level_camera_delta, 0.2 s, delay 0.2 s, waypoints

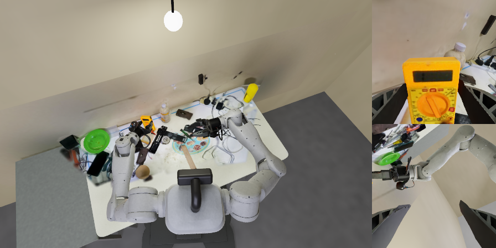R 33 981 488, -96 3 -27, 22 -53 -82, 82. L -239 1148 640, 34 40 85, 93 -28 -24, 68. Camera 1313, 1 88 48, 100 -1 0

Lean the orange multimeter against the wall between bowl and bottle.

R500500499500500499501 L432554562490454521459
